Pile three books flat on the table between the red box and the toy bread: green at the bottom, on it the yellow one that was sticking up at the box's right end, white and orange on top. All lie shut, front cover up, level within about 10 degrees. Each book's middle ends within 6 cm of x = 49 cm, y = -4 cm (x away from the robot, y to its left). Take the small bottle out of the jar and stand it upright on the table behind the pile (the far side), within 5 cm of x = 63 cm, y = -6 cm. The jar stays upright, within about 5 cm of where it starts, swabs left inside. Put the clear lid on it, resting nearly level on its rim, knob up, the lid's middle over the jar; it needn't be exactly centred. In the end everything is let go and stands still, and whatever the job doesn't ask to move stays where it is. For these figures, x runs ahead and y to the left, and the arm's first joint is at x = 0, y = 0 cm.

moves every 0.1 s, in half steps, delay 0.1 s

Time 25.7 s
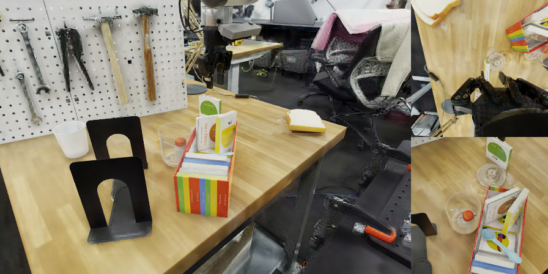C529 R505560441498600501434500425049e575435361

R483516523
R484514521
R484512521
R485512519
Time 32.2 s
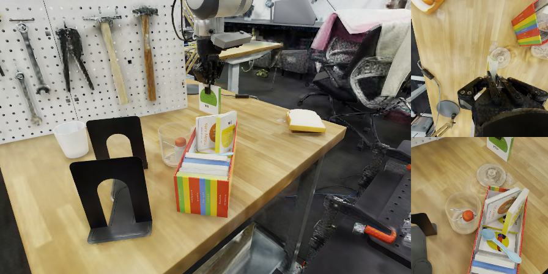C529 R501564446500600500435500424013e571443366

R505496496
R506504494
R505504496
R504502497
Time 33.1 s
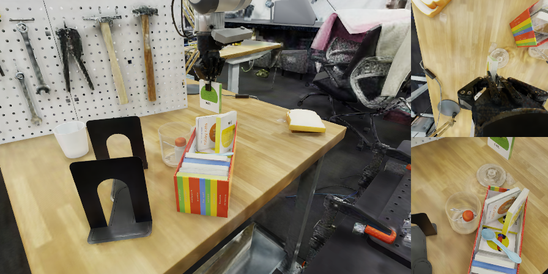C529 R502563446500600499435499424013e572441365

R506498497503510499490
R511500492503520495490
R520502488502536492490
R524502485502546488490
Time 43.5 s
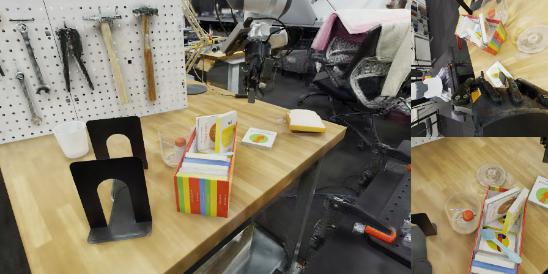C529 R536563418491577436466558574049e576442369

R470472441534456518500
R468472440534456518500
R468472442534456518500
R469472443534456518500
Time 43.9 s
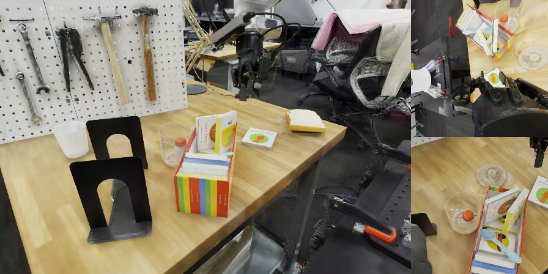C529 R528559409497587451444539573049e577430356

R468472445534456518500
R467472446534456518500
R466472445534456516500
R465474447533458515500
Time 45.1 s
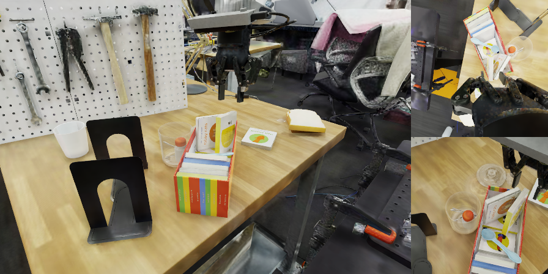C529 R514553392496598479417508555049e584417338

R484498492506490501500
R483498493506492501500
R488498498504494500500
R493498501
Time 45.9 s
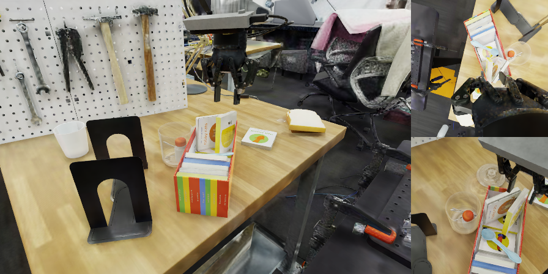C529 R512553390496598481415506552049e584417337

R497498505
R495498504
R495498504
R497498505
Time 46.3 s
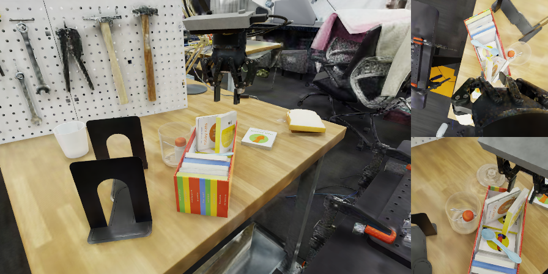C529 R512553390496598482414506551049e584416337

R497500505
R498500504
hold
hold
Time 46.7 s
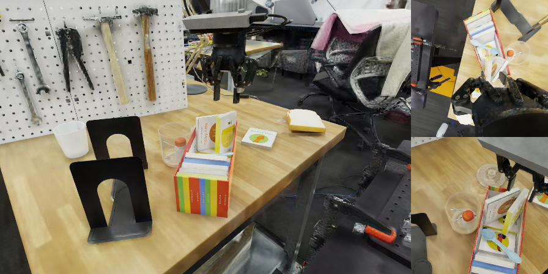C529 R512553391496598482415506552049e584416337

hold
hold
R499524497498500499485
R498542495498500499485
R498554492498500499488
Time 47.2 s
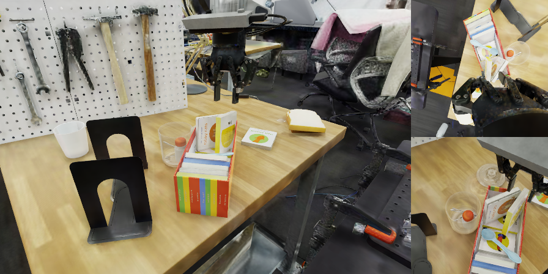C529 R511553391496598482415506552040e584417338

R495558493
R494556494
R494548494
R493538496
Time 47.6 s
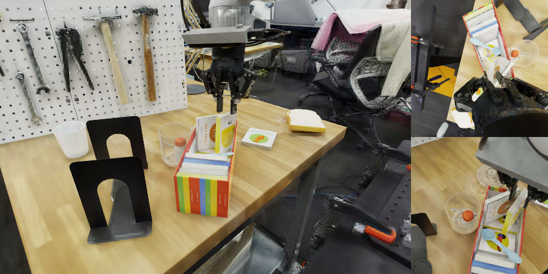C529 R512561389498598482414508551033e580419339

R491532495
R491528495
R491528495498502504500
R493528496
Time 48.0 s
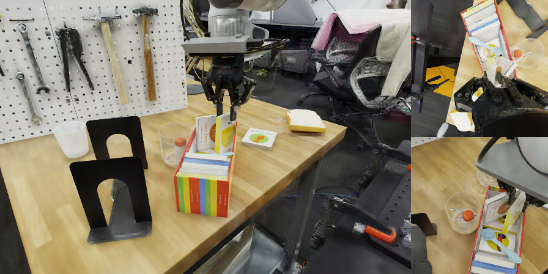C529 R512564389499598482415508551033e578420340

R493524496
R492520498
R492514498
R491510500
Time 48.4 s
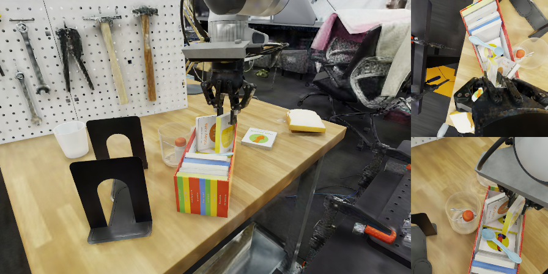C529 R512566389499598482415508551033e577421341

R491510500
R491510500
R493508501
R496508500
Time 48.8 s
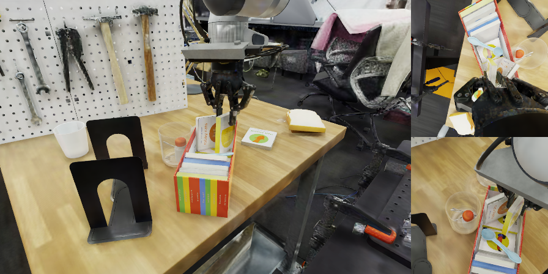C529 R511566388498598482415508553033e577421341

R497504501
hold
hold
R498498499500500500467
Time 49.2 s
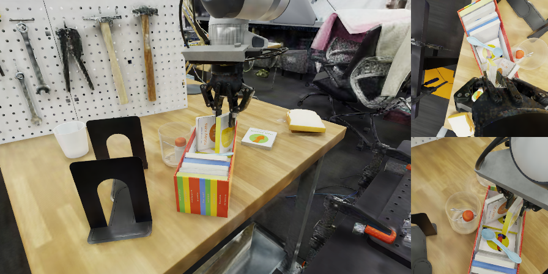C529 R511567388497598482415507552033e576422341

R500498500500500500467
R501498498500500500471
R501498498500500500481
R501500498500500500487
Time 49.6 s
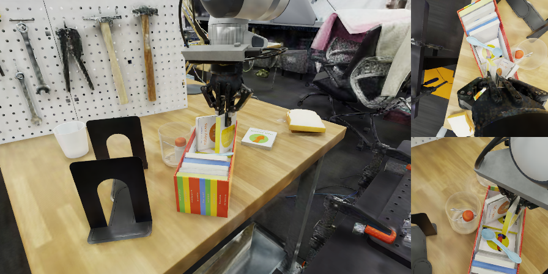C529 R511567389497598482415507552014e576422341

R501500498500500500487
R501500498500500500487
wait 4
R501478498
R500456500
R500418500
R503384499
R507358499
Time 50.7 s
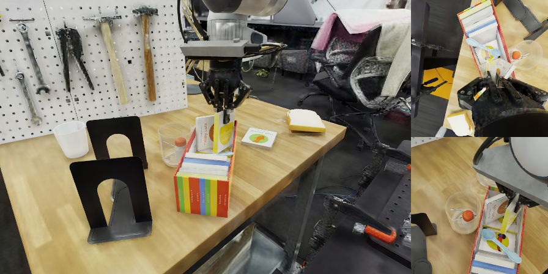C529 R509562389495598481414505551014e579420339

R513348500
R519386499501502494490
R523428499502502492490
R525466500502502492490
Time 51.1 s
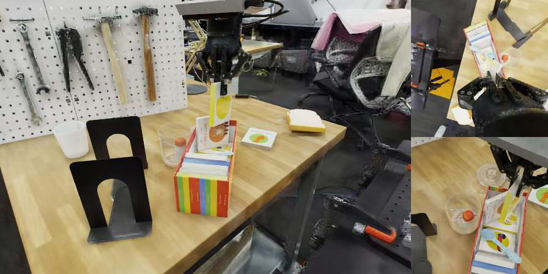C529 R508544389493598481414504551014e587415335

R524490502501502489490
R524496502501504489490
R522496501501504489490
R517494502501502494490
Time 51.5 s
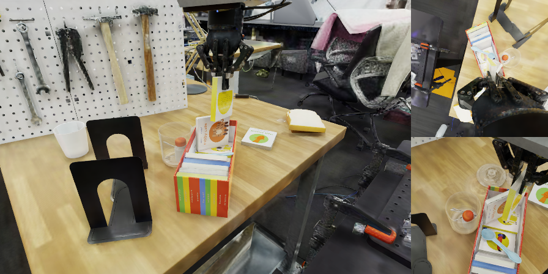C529 R509544388495598481414506551014e588414335

R511494501
R504492500
R503492499
R501494498
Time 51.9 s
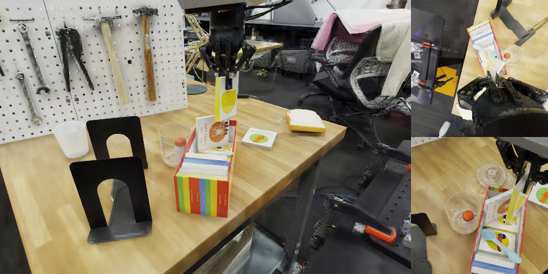C529 R511543389497598481415508552014e589414335

R499496497
hold
hold
R509502505503490504490
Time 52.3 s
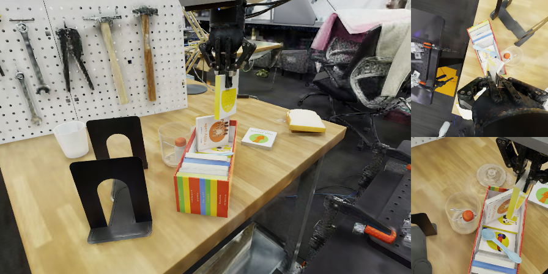C529 R510543389497598481415507552014e589414334

R516504513505480507490
R526504523509466514490
R532504533512456520490
R538506539514452525490
R540506540515448526490
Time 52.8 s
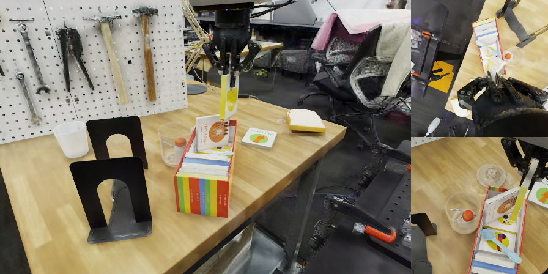C529 R513543391495599483408502539014e591413334

R539504537514448528490
R534504534514448530490
R532504533511448531490
R533506536511448531490
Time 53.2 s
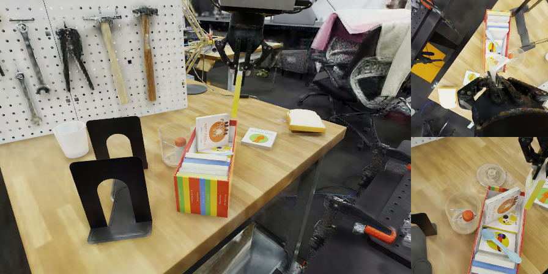C529 R520544397487598487401489510014e595412334

R535510537510450532490
R534514538510450532490
R535520541507450533490
R535524541506452535490
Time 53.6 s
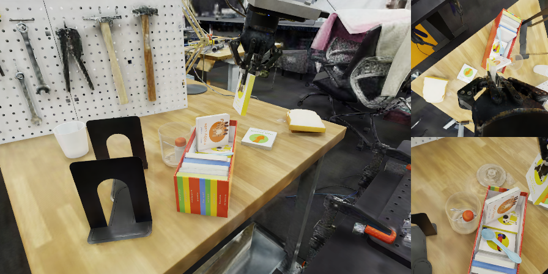C529 R525545400479597485404477488014e598411334

R534530543501452537490
R534538543497452535490
R532548546493454535490
R525552552490456536490
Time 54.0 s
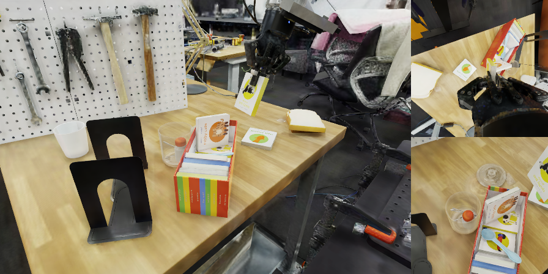C529 R532548404466591476416460463014e598412339

R520558556485458537490
R517564557482458538490
R516570559479460539490
R515576560478460538490
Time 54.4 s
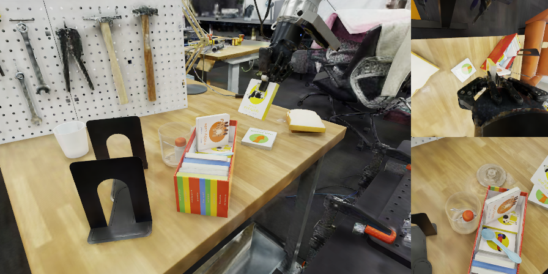C529 R538553407459582460433443452014e595418350

R513580561478462538490
R511584560477462540490
R508590557475462539490
R506590553476462537490
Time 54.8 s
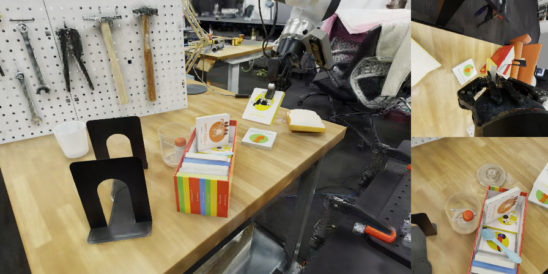C529 R543561411456569442453427450014e591430366

R501578546483470527490
R496574537486476522490
R491566529489480517490
R490556524490482515490
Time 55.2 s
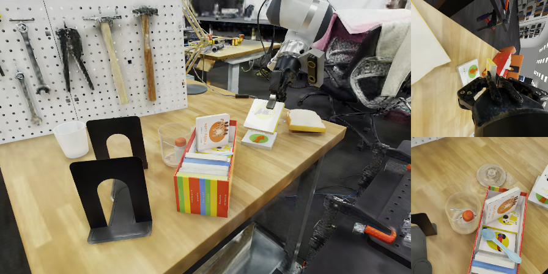C529 R544569414458559431466419452014e590443378

R492552523492486514490
R493546521493488512490
R496542520495490513490
R497540519495490513490
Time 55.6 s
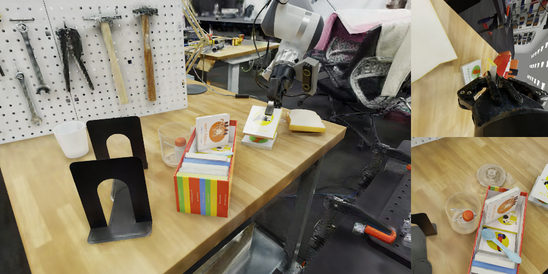C529 R544574414461555426471416454014e589451383

R495538518495492513490
R496538516496492512490
R494534515496494512490
R494528515499496511490
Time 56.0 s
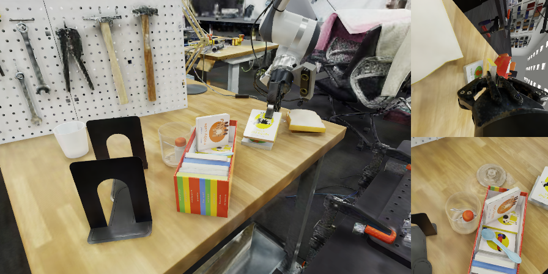C529 R544577415463552423474415455014e589456385

R494522515499498511490
R495518513500498509490
R495516513500498509490
R493516512500498509490
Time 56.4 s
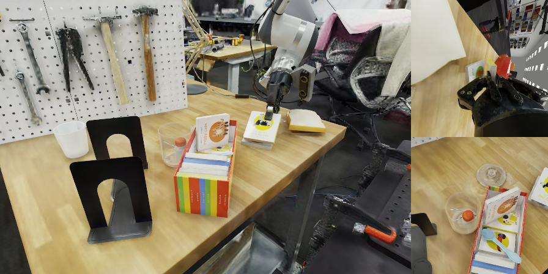C529 R544578415463551422475414455014e589458386

R494516511501500507490
R498512508
R498508504
hold
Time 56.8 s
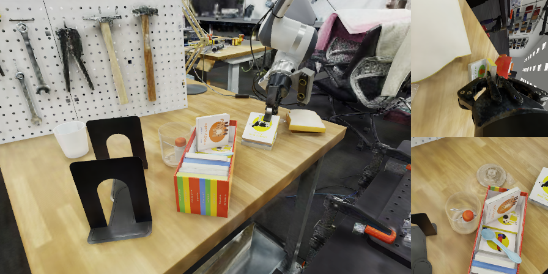C529 R544580417461550422478413455014e590461388

R496496498
R496496498
R499496497
hold
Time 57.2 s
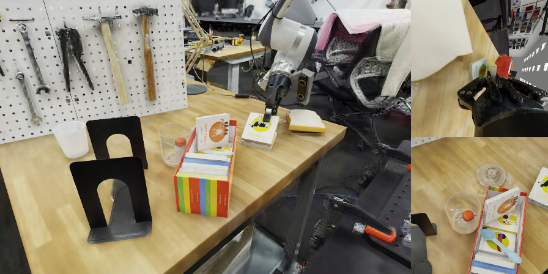C529 R543580417461550422479413455014e590461388

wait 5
R501498498500500500540
R501498498500500500540
R501498498500500500540
R501498498500500500540
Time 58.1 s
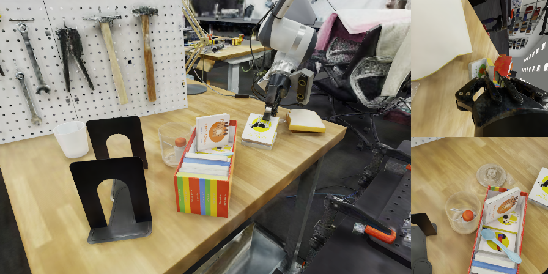C529 R543580417461550422479413455031e590461388

R502498496500500500533
R502500496500500500524
R503500499500500500514
hold
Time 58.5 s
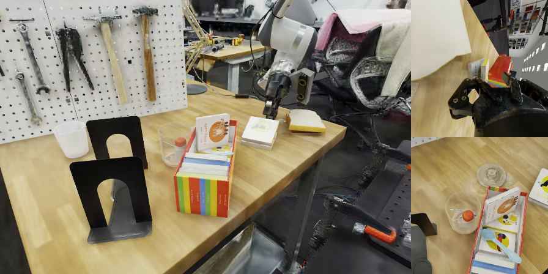C529 R543580417461550422479413455069e590461388

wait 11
R509500521
R520498540
R528484558504496500500
R533472570508490502500
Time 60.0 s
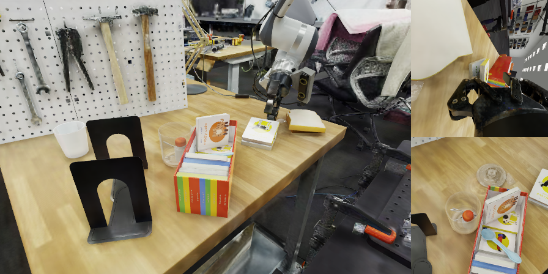C529 R545578420461551423479414454069e591460388

R525448554519480503500
R515430535528470503500
R495424509532464504500
R481422490537462504500
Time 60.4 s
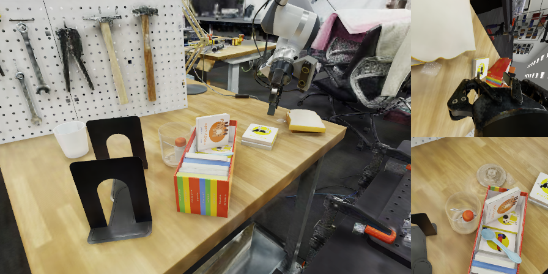C529 R548570427468558425487419443069e591456386

R466438470539460503500
R457456457541462504500
R450472449543462505500
R446482444543462505500
